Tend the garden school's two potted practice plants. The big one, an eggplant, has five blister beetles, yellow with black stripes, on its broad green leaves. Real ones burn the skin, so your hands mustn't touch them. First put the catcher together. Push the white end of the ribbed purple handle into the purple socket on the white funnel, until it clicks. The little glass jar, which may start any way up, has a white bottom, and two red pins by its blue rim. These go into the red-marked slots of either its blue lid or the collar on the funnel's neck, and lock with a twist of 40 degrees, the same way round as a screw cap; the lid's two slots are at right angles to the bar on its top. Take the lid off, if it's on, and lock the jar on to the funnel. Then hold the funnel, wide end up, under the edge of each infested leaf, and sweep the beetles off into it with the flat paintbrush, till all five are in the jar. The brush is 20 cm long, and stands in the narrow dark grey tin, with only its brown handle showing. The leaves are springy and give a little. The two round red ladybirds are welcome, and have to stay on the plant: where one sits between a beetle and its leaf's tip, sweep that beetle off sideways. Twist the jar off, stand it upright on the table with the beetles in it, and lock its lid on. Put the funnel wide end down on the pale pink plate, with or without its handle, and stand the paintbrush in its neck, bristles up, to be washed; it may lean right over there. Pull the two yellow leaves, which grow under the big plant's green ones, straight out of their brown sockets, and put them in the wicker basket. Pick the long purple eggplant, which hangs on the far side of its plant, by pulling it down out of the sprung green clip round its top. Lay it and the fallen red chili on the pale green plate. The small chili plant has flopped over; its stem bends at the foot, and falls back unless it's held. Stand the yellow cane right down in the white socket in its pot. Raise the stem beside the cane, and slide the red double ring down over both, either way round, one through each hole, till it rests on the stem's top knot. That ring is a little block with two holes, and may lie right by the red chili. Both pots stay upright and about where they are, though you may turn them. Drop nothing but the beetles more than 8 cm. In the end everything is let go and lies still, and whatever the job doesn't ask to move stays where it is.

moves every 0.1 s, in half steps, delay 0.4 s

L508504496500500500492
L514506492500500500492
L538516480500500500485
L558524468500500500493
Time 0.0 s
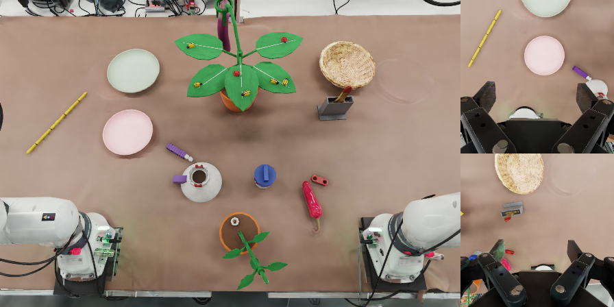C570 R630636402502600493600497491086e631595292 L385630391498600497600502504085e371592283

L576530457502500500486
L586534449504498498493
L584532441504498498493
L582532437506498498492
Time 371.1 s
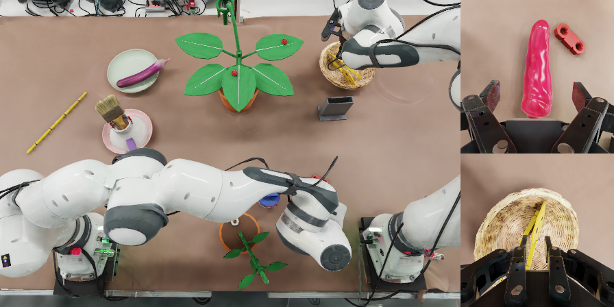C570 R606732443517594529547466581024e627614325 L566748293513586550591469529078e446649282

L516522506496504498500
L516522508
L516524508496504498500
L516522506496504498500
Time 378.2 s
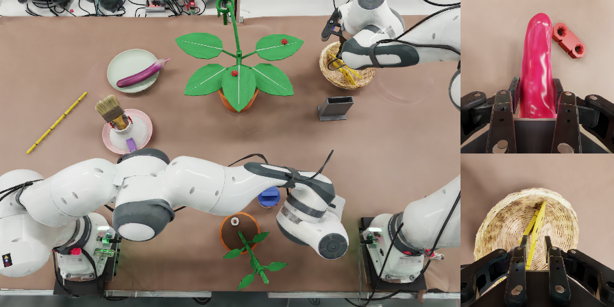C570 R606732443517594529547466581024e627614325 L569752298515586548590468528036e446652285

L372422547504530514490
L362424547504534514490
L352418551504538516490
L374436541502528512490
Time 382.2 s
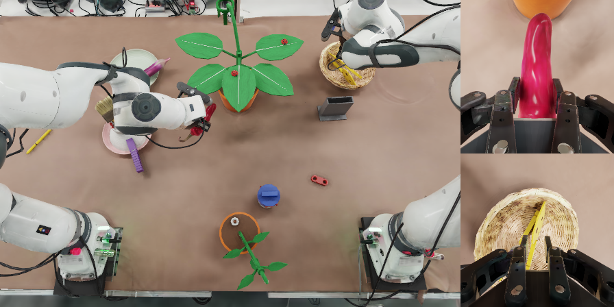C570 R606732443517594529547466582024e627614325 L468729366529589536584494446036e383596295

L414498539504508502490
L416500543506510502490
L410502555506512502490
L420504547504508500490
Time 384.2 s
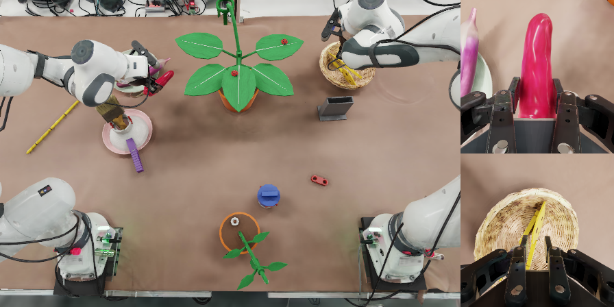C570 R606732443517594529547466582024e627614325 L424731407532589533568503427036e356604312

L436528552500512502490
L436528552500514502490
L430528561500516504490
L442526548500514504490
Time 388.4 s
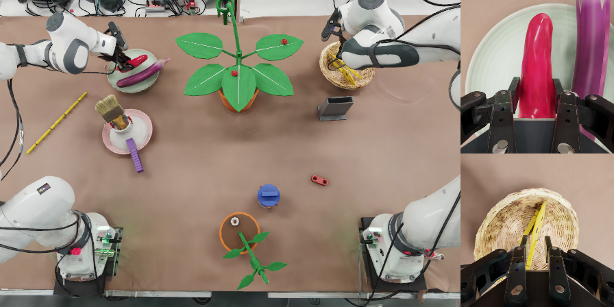C570 R606732443517594529547466582024e627614325 L388751445534590527549508413036e330635333

L500504496
L500504496
L500504496
L500504496
L500504496
L500502496
L500502496
L500500496
L500500496
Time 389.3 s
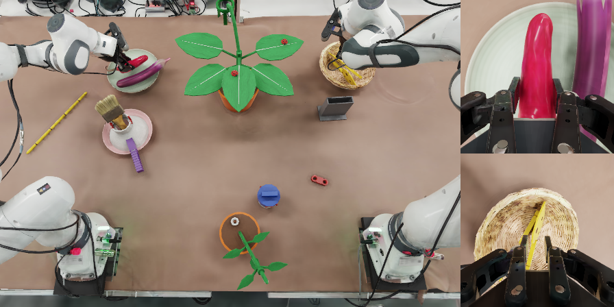C570 R606732443517594529547466582024e627614325 L388752445534590527548508413036e331635333

L500500496500500500514
L500500496
hold
L498500496500500500495
L498498498500500500487
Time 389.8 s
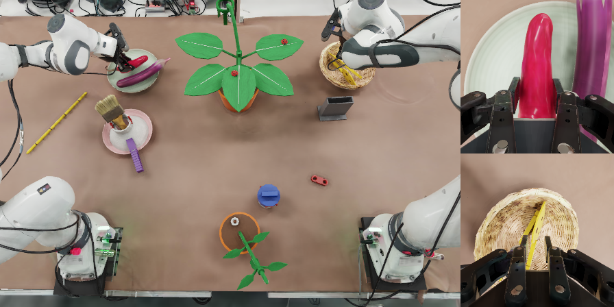C570 R606732443517594529547466582024e627614325 L388752445533590527548509413036e331635333

L498498498500500500488
hold
hold
hold
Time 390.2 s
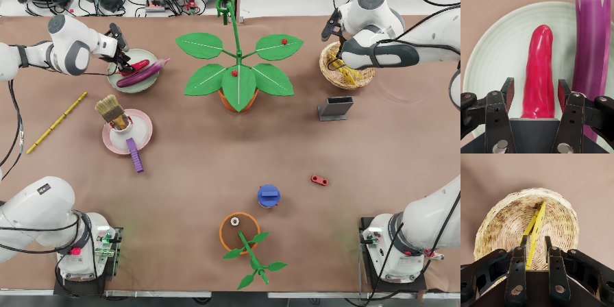C570 R606732443517594529547466582024e627614325 L388752444534590527548509413043e331635333

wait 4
L498498498498500500514
L498498498498500500514
L498498498498500500512
hold
hold
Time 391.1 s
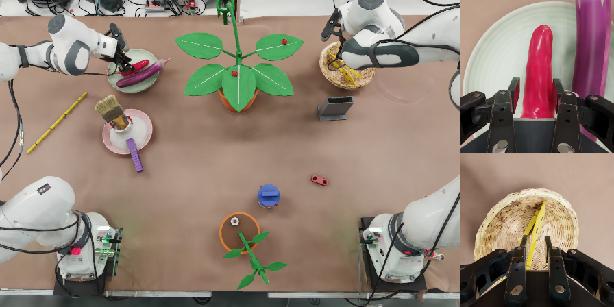C570 R606732443517594529547466582024e627614325 L388752444534590527548509413037e331635333

hold
hold
hold
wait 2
L500498500500500500505
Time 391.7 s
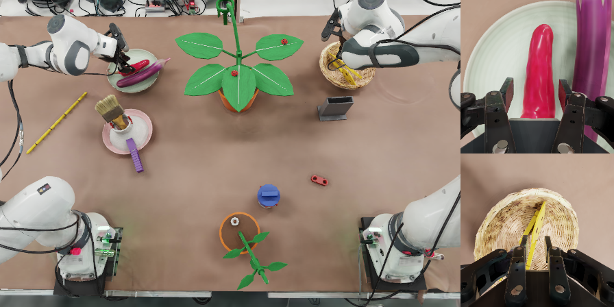C570 R606732443517594529547466582024e627614325 L388752444534590527548509413050e331635333

L500498500500500500505
L500500500500500500505
hold
hold
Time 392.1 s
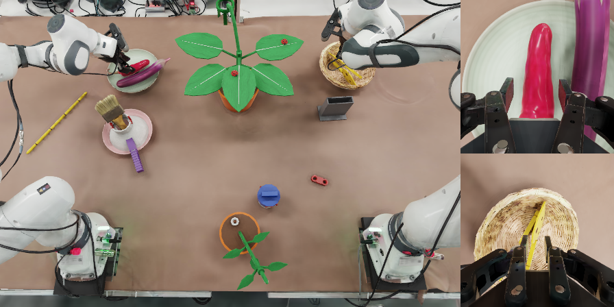C570 R606732443517594529547466582024e627614325 L388752444534590527548508412050e330635333

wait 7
L498494500
L496490498
L492474494
L486460490
L476444478500498500496
L464434468498496502500
L446440446494492506490
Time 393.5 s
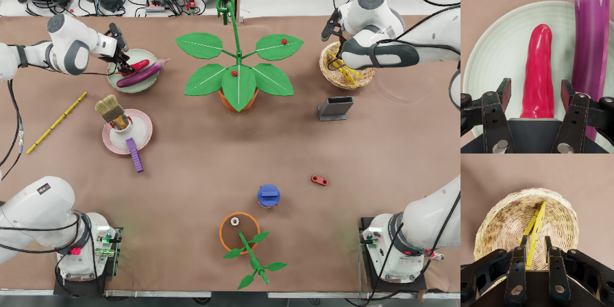C570 R606732443517594529547466582024e627614325 L388751444534590527547508412055e330635333

L431450430492490508494
L446468438492490508495
L442484432492488508500
L439496430490486508500
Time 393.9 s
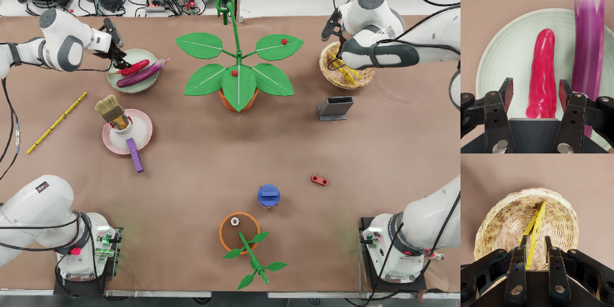C570 R606732443517594529547466582024e627614325 L385745444535590528548508413051e328632329

L435502428488484508500
L427504425488480508500
L423502425488478508500
L421502423488478510500
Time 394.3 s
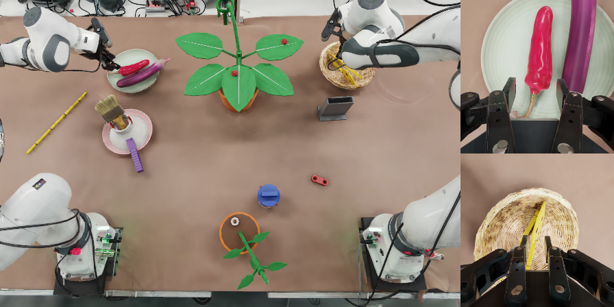C570 R606732443517594529547466582024e627614325 L377740438532591527551507414046e326626323

L444496442492482508500
L444496442492480508500
L442496440490478508500
L434498434490476510500
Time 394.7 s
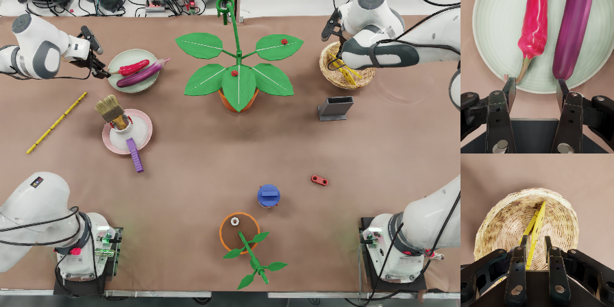C570 R606732443517594529547466582024e627614325 L366743428527593523556504417046e325621317

L446496446492480508500
L440496444492480510500
L436498442490478510500
L428500435490476512500
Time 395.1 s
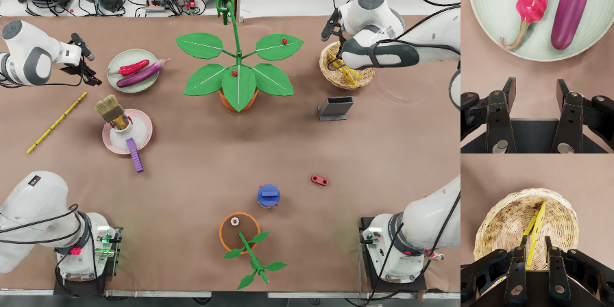C570 R606732443517594529547466581024e627614325 L357744420524595521561502421046e325617312

L442496448492480510500
L436498446492480510500
L432498442492478510500
L422500437490476512500
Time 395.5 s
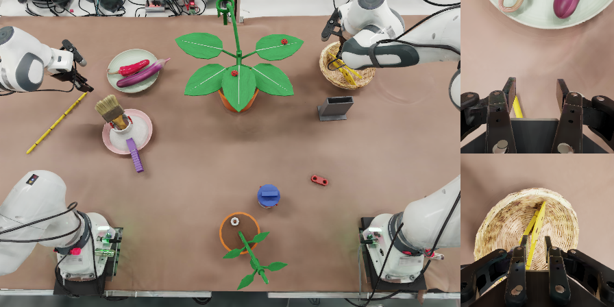C570 R606732443517594529547466582024e627614325 L349745413520596518566500425046e325614308

L438498448492480510500
L436498446492480512500
L438496448492480512500
L436496446492478512500
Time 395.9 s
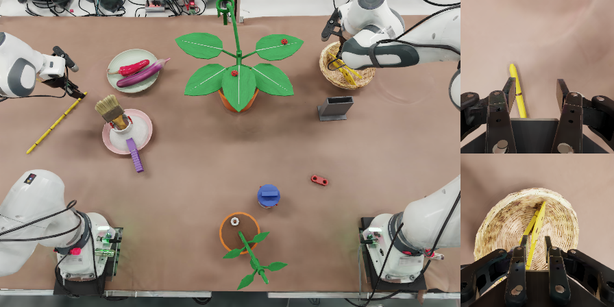C570 R606732443517594529547466582024e627614325 L341747406517597515571499429046e326612304

L442494452492480510500
L446494458494482510500
L454492464494484510500
L460492470496486510500
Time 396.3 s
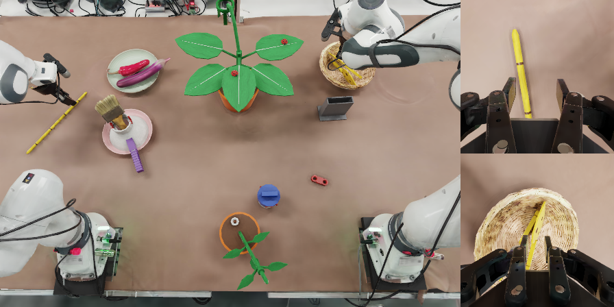C570 R606732443517594529547466582024e627614325 L332749398513598512575498434046e326610301

L466492474496486508500
L470490476496486508500
L472490480498488508500e532480498
L472490480498488508500
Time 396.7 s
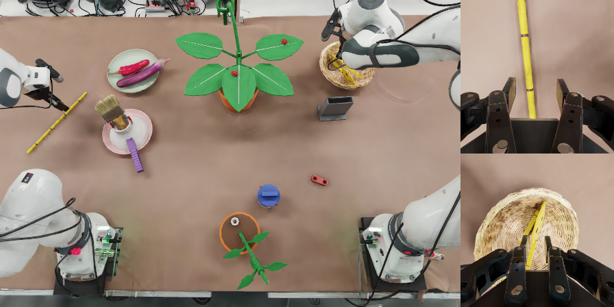C570 R606732443517594529547466581024e627614325 L326750393510599510578498438046e327608299

L474490482498488508500
L474488484498490508500
L480488490500492508500
L484486492500492508500
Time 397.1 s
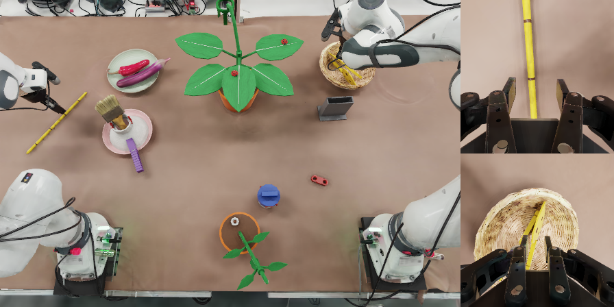C570 R606732443517594529547466581024e627614325 L323750390509599508580497440046e328608298

L488486494500494506500
L490486496500494506500
L490486498500494506500
L490488498500494506500
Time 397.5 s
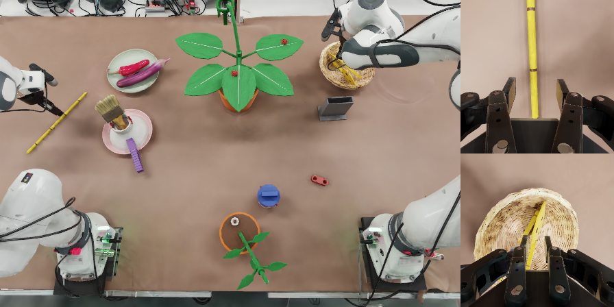C570 R606732443517594529547466581024e627614325 L320750388508599507581497442046e328607298

L490488498500494506500
L490488498500494506500
L490488498500494506500
L490488498500494506500
L492488498500494506500
L496490498500496506500
L500492500
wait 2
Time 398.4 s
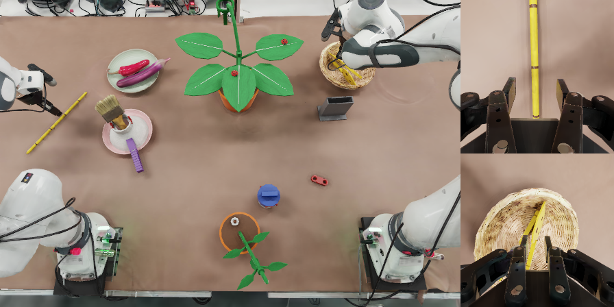C570 R606732443517594529547466581024e627614325 L319750388507599507582498443046e329606298

hold
hold
hold
L502502504
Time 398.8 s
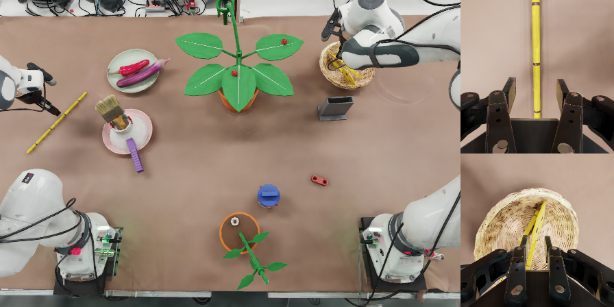C570 R606732443517594529547466581024e627614325 L319749387505600507582500443046e331605298

L502502504
hold
hold
hold
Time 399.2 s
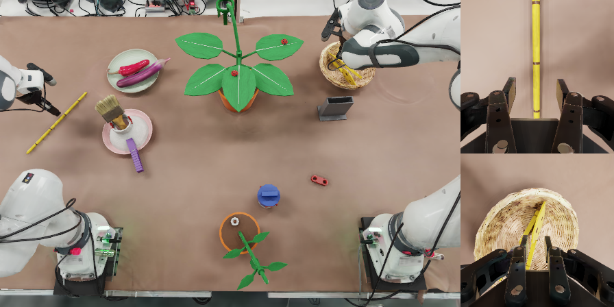C570 R606732443517594529547466581024e627614325 L319749387505600506583500444046e332605298

L500506502
L500510502
L502522502
L502536504
L504546506
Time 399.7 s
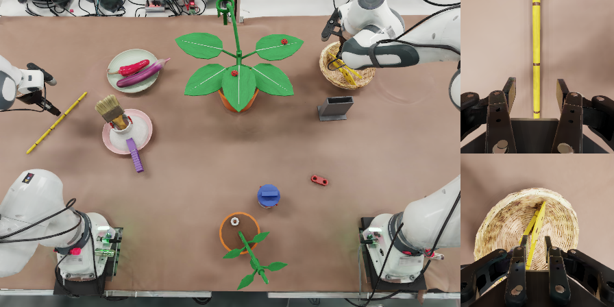C570 R606732443517594529547466581024e627614325 L319749387505600507583500444046e332605298

L504554508
L506556512
L506548514
L506546514
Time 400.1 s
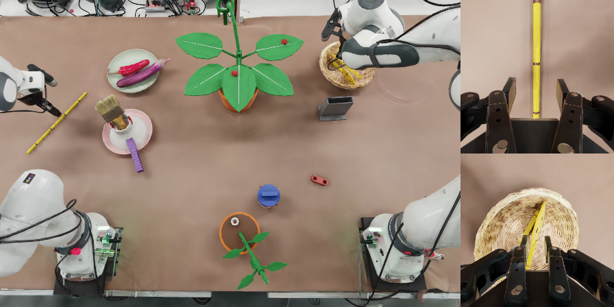C570 R606732443517594529547466581024e627614325 L319750387504600507583500445046e332605299

L502542516
L500540518
L500540518
L500536520
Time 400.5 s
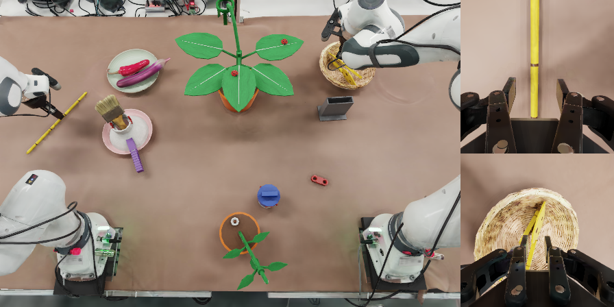C570 R606732443517594529547466581024e627614325 L319755386503600507584501445046e331607302

L500536520
L500536522
L498532520
L498530520
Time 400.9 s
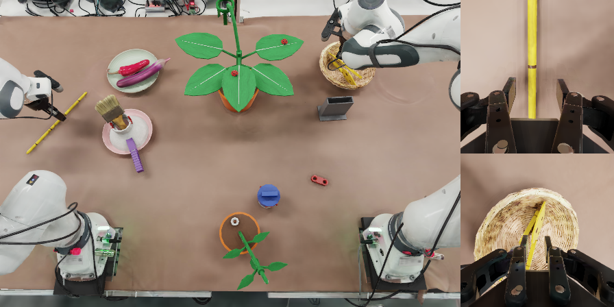C570 R606732443517594529547466581024e627614325 L320758386503600507584501445046e329608303

L498526520
L498524518
L498524518
L498524518
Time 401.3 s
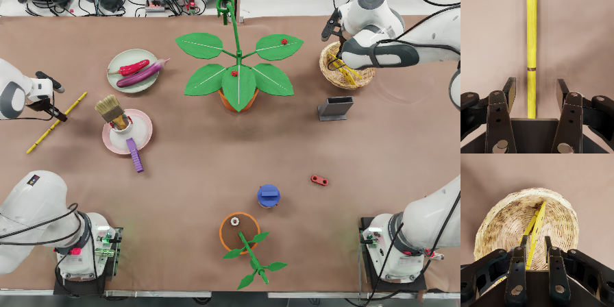C570 R606732443517594529547466581024e627614325 L320759386504600507584501445046e329609304

L498524518
L498524518
L498524518
L500524516
L504522510
L506516502
L504508498
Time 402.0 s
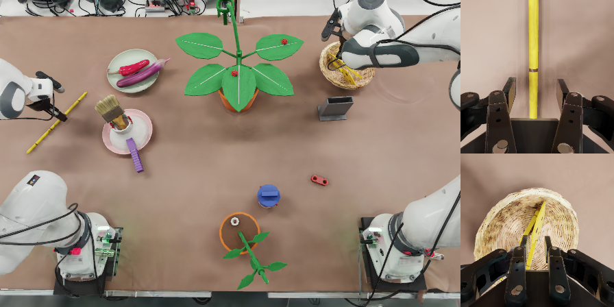C570 R606732443517594529547466581024e627614325 L319760387503600507583501445046e328610304

L502498496
L498492494
L500492492
L500492492
